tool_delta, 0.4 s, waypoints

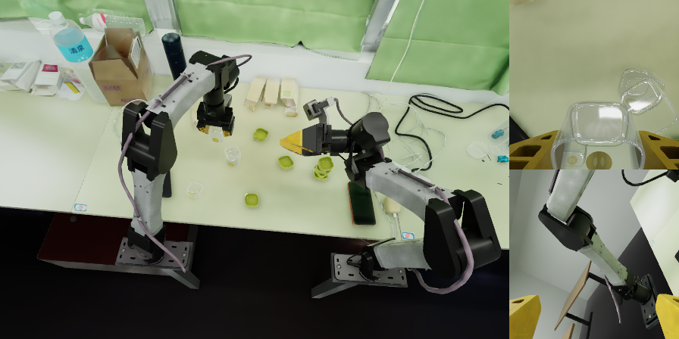R 91 559 382, -100 -7 -4, -9 88 47, 79. L -102 724 524, -3 100 -6, 99 2 -16, 46. Camera 852, 2 88 48, 100 -2 0

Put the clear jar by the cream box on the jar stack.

R500500500500500500499 L485536478499505513489
